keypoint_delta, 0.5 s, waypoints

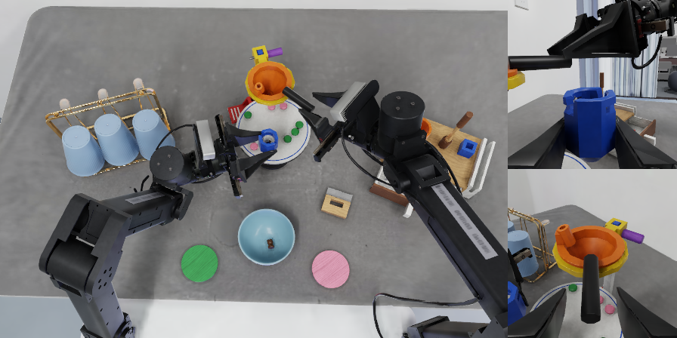R 87 705 405, -72 32 62, 65 -2 76, 39. L 7 761 355, 96 -15 24, 25 2 -97, 34. Camera 976, -2 93 37, 100 2 0

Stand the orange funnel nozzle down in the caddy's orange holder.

R473511523502499503497499496 L500500500492499533508501467
